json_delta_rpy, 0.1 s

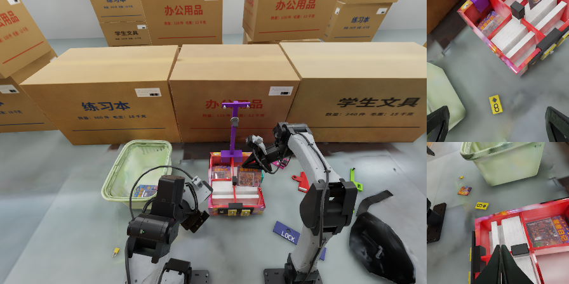R 336 -49 247, -4 85 -53, 96 -11 -25, 2. L 186 146 259, 59 -23 -78, -64 -71 -28, 92. Camera -71 69 822, 68 1 -73, -1 -100 -2

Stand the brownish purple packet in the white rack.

{"right": {"position": {"x": -1.1, "y": -0.2, "z": -6.1}, "rotation": {"roll": 0.0, "pitch": -0.6, "yaw": 0.3}, "grip": 0.00}, "left": {"position": {"x": 3.1, "y": 8.5, "z": 1.1}, "rotation": {"roll": -1.0, "pitch": 0.6, "yaw": 4.1}, "grip": 1.00}}
